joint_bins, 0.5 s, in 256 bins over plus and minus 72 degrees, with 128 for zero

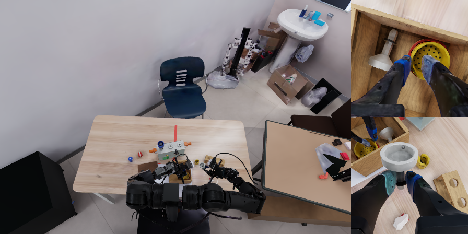R joints -2 74 -39 92 35 30 11, 235 -178 136, 39 68 -62, 87 -49 0, 12. L joints -28 -15 68 85 -28 -10 54, 226 -59 59, 16 -43 -89, -94 -33 -1, 13. Camera -161 -4 1321, 54 1 -84, 4 -100 1

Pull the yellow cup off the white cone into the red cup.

156 85 113 160 101 120 32 0 141 82 109 166 115 123 106 35
